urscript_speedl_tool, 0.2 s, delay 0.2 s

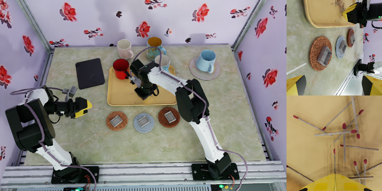R 11 931 541, -6 100 6, 75 0 66, 0. L -255 838 421, 86 47 21, 49 -87 -5, 67. Camera 955, 0 86 51, 100 0 0

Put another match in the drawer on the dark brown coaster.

speedl(in_tool([-0.025, -0.015, -0.011, 0.02, -0.04, -0.01]), a=5) # right
rq_move(255) # right
speedl(in_tool([0.000, 0.000, 0.000, 0.00, 0.00, 0.00]), a=5) # left
rq_move(70) # left
